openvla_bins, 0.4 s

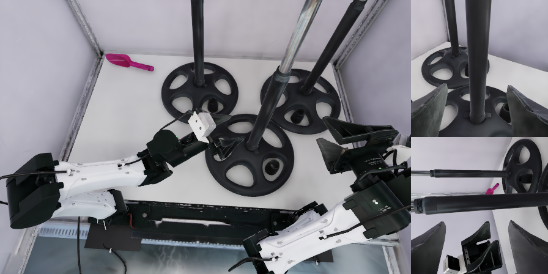R 282 -12 529, -12 -77 63, 20 60 77, 75. L 77 -27 624, 87 -49 1, 45 79 -41, 71. Camera 825, 0 -46 -89

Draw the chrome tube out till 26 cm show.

done
